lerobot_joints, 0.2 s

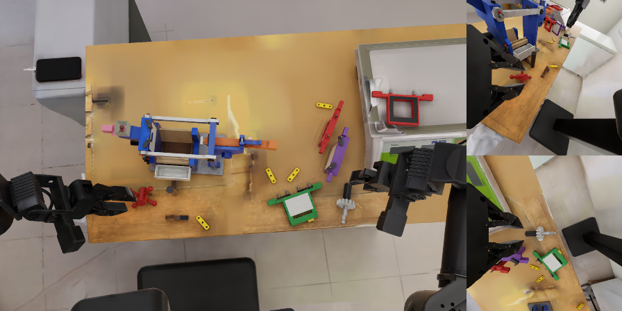R joints 34 -98 -34 -67 29 -85 41, 338 -520 78, 9 19 -98, 37 90 21, 32. L joints -98 72 -108 -128 8 -12 -48, 324 79 78, 0 -61 -79, -50 69 -53, 37. Camera 206 -187 1113, 21 -1 -98, -6 -100 0
{"right_j1.pos": 34.2, "right_j2.pos": -97.8, "right_j3.pos": -34.4, "right_j4.pos": -67.3, "right_j5.pos": 29.3, "right_j6.pos": -85.0, "right_j7.pos": 41.2, "right_grip.pos": 31, "left_j1.pos": -98.5, "left_j2.pos": 71.6, "left_j3.pos": -107.5, "left_j4.pos": -128.3, "left_j5.pos": 8.0, "left_j6.pos": -11.5, "left_j7.pos": -47.5, "left_grip.pos": 36}

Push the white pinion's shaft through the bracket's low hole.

{"right_j1.pos": 35.1, "right_j2.pos": -97.4, "right_j3.pos": -34.9, "right_j4.pos": -68.3, "right_j5.pos": 31.6, "right_j6.pos": -84.3, "right_j7.pos": 38.5, "right_grip.pos": 32, "left_j1.pos": -98.5, "left_j2.pos": 71.6, "left_j3.pos": -107.5, "left_j4.pos": -128.3, "left_j5.pos": 8.0, "left_j6.pos": -11.5, "left_j7.pos": -47.5, "left_grip.pos": 36}
